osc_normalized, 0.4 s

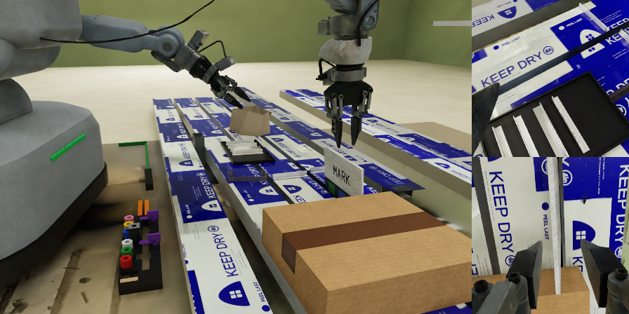R 610 -10 223, 8 3 -100, 96 25 8, 32. L 417 338 228, 78 -20 -59, -25 -97 0, 101. Camera 379 -722 448, 1 94 -34, 100 -1 0

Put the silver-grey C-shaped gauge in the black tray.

[-0.263, -0.170, 0.040, 0.102, 0.101, -0.004, -0.26, 0.000, 0.000, 0.000, 0.000, 0.000, 0.000, -1.00]
